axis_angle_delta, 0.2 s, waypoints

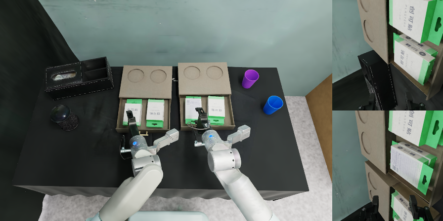R 509 -89 136, 79 22 -57, -58 -2 -81, 49. L 484 177 139, 79 36 -49, -52 -1 -86, 49. Camera 150 4 916, 44 4 -90, 5 -100 -2

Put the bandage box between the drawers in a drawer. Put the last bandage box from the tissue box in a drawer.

right position: -1.1 0.0 4.0; rotation: -0.32 -0.68 0.66 0.4; gripper: 5.0
left position: -1.0 -0.2 4.1; rotation: -0.35 -0.75 -0.57 0.5; gripper: 4.9
